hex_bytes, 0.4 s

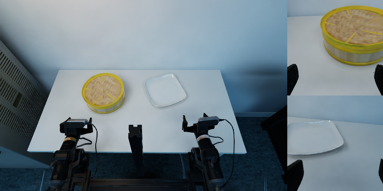R 247 764 376, -4 31 95, 100 -7 7, 97. L -337 772 366, -3 38 93, 100 7 1, 99. Camera 920, -1 83 55, 100 1 0

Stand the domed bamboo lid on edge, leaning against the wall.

8DC71183396C79F6061AA9A06227DEA477B6707000
